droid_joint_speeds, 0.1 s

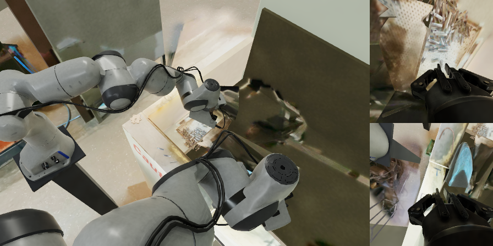R joints -9 -22 -2 -160 -2 136 58, 359 -388 162, 0 0 -100, 93 36 0, 22. L joints -25 76 6 -68 0 144 -46, 665 87 -200, 3 10 -99, -36 93 9, 21. Camera 98 -395 972, 35 39 -85, 74 -67 -1

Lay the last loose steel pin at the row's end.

[0.00, 0.00, 0.00, 0.00, 0.00, 0.00, 0.00, 0.75, 0.01, 0.09, 0.00, 0.10, 0.00, -0.02, 0.00, 0.77]
